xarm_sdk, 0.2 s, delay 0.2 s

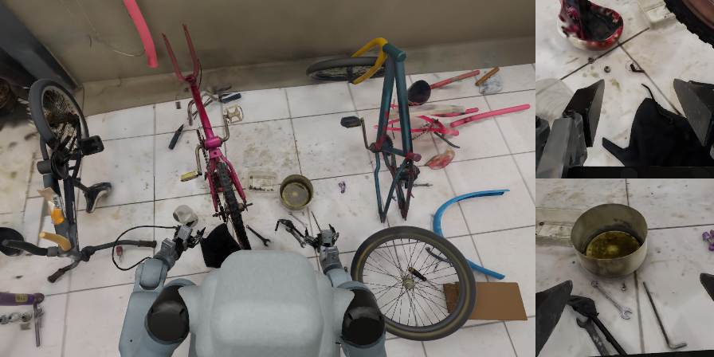R 296 -217 226, 79 10 -60, 13 -99 0, 101. L 279 293 266, 68 -31 -67, -44 -90 -2, 56. Camera 63 -2 1463, 34 0 -94, 2 -100 0
right.set_servo_cartesian([295.6, -216.8, 225.5, 180.0, -53.2, 7.4])
right.set_gripper_position(850)
left.set_servo_cartesian([279.5, 292.6, 265.8, -178.1, -48.2, -27.5])
left.set_gripper_position(469)

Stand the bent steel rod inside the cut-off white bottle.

left.set_servo_cartesian([269.1, 278.1, 213.6, -178.3, -44.6, -31.5])
left.set_gripper_position(329)
